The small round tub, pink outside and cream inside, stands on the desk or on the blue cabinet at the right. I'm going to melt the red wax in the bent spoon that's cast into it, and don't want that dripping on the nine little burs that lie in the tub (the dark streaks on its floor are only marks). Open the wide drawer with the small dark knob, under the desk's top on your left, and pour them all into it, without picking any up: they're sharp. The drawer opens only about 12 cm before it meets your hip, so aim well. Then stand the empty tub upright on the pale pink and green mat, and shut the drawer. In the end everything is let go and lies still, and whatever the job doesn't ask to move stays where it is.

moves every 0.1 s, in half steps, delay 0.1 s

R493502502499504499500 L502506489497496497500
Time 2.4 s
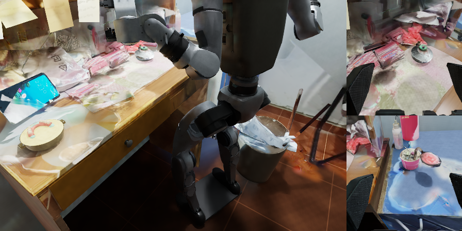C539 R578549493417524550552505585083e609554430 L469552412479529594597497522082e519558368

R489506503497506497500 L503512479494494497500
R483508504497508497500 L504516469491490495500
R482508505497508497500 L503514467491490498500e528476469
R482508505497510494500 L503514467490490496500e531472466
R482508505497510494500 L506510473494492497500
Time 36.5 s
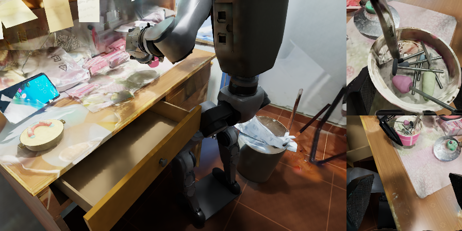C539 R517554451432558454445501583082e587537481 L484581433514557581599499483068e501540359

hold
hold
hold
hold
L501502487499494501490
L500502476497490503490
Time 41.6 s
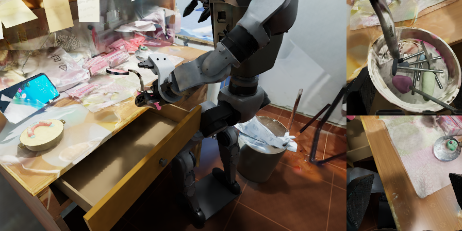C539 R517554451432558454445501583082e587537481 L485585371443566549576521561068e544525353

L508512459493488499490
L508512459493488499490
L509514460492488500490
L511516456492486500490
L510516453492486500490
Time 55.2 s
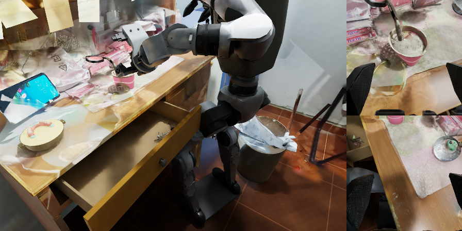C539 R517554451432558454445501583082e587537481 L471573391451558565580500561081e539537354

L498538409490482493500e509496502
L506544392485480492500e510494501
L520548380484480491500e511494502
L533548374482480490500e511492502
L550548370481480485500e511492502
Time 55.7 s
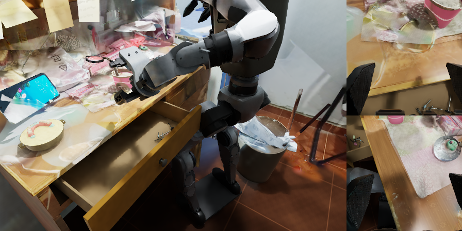C539 R517554451432558454445501583082e587537481 L474583368447567552570500572081e541536355

L563544374481480483500e511492502
L575538382482482481500e511492502
L581532393482484481500e511492502
L583524408485486481500e511492502
L576518426486488482500e510492501
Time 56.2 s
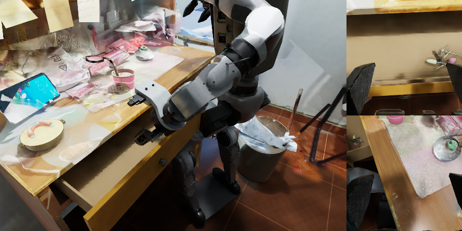C539 R517554451432558454445501583082e587537481 L490592345452580537560499580081e543535355

L562510443491490486500e507492501
L542504463492494490500e506494500
L523500478496496496500e504496501
L511498485
L505496488
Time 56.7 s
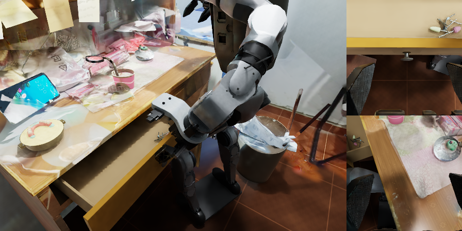C539 R517554451432558454445501583082e587537481 L498594339456584532557499582081e544534356

L504496493
L503496494
L502496491
L502496491
L503498494
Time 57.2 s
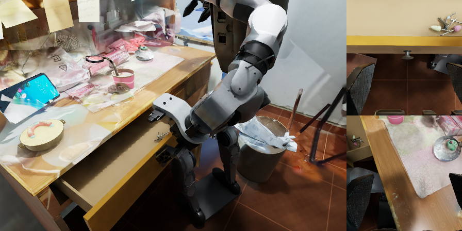C539 R517554451432558454445501583082e587537481 L499594338456584531557499582081e544534356

hold
hold
hold
L500512500
L500524500
L500534500
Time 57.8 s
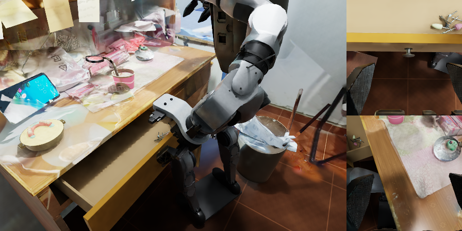C539 R517554451432558454445501583082e587537481 L499595338456584531557499582081e543535356

L499530501
L500530503
L500532506
L500536506
L500538506
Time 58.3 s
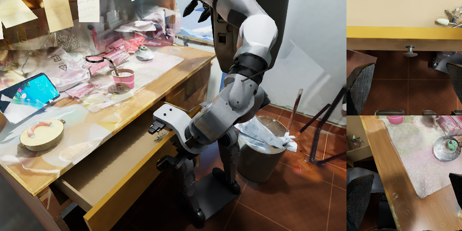C539 R517554451432558454445501583082e587537481 L499602338456584531556499583081e540539356

L499538504
L502530504
L493520510
L484516518
L476514524
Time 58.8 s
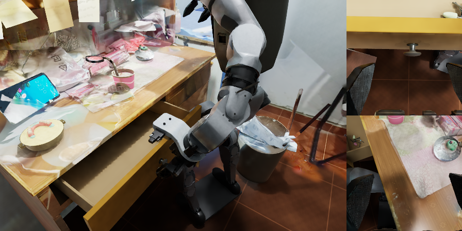C539 R517554451432558454445501583082e587537481 L497607338456584530556500583081e536543357

L476512527
L473510527
L472508528
L470506530
L466504531
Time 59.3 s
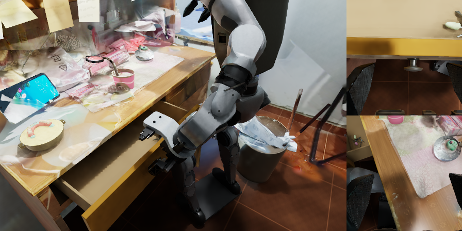C539 R517554451432558454445501583082e587537481 L492608342457585530556499583081e536543357

L472504528
L473504527
L467504530
L462502533
L459502536
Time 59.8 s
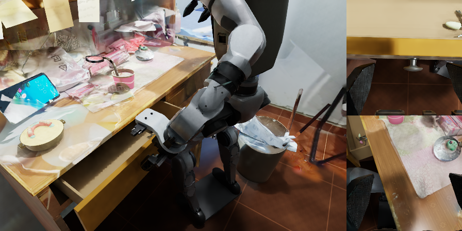C539 R517554451432558454445501583082e587537481 L488608345457586529555499583081e536543357

L459502536
L465502533
L465502533
L462502533
L459500536
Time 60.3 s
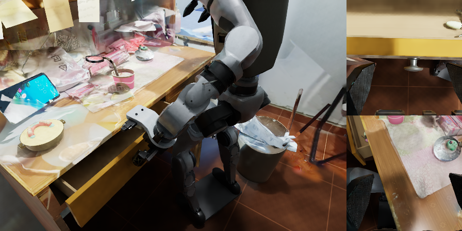C539 R517554451432558454445501583082e587537481 L482608348458586529556499583081e534544356

L458500537504502504500
L463500534
L462500536504502504500
L461500534504504504500
L458498537504504504500
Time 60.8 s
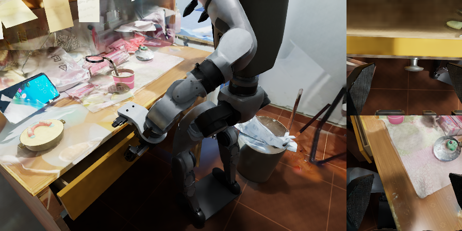C539 R517554451432558454445501583082e587537481 L477609352458586529555499583081e531545356

L462498536503504506500
L462498536503502506500
L461498537504504504500
L462498536504504504500
L463498534504504504500
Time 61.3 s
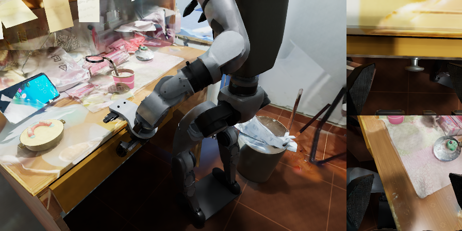C539 R517554451432558454445501583082e587537481 L471609356458586529555499583081e528546357

L465498533504504504500
L469498531504504504500
L472496531505504507500
L472494531505504510500
L472492531505506510500
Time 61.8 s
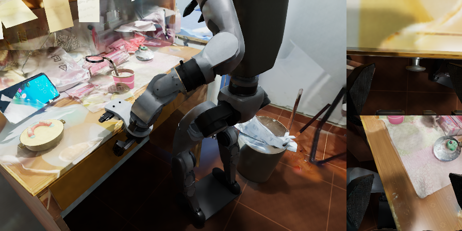C539 R517554451432558454445501583082e587537481 L470609356460588527554499584081e526546357

L483488525506506511500
L491484519506508511500
L498480514508508510500
L506480505506506505500
L529462489504502504500
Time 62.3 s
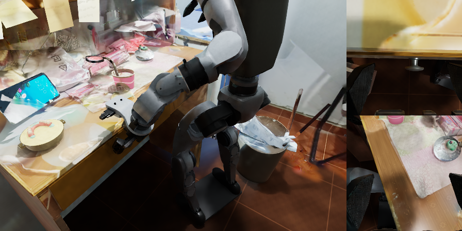C539 R517554451432558454445501583082e587537481 L471607356457586529556500583081e530544356

L546442477
L543418479504502504500
L531406487506504505500
L511436502506504505500
L499470510506502505500
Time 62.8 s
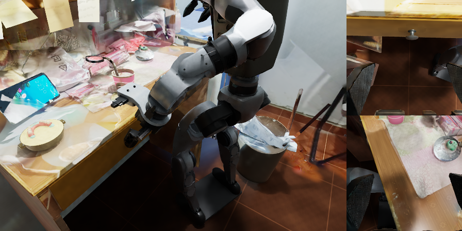C539 R517554451432558454445501583082e587537481 L481592349457586529556500583081e538535354

L492494512
L496498507
L497500506
L497500506
L496500504
L496500504
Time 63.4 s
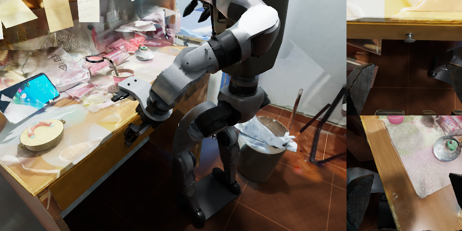C539 R517554451432558454445501583082e587537481 L480591350456585530556499583081e539534353

hold
hold
hold
hold
hold
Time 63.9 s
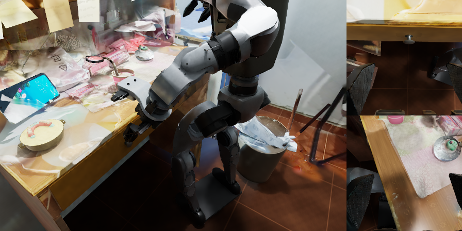C539 R517554451432558454445501583082e587537481 L480591350456584531556499583081e539534354

hold
hold
hold
hold
hold
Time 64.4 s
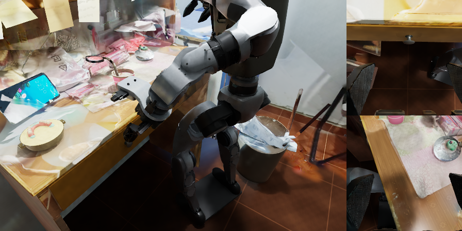C539 R517554451432558454445501583082e587537481 L480591350456584531556499583081e539534354

hold
hold
hold
hold
hold
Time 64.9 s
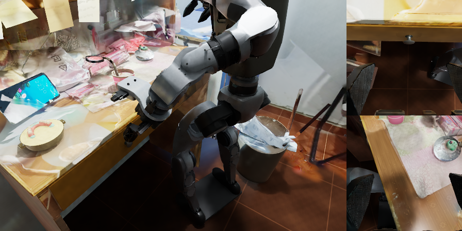C539 R517554451432558454445501583082e587537481 L480591350456584531556499583081e539534354

done
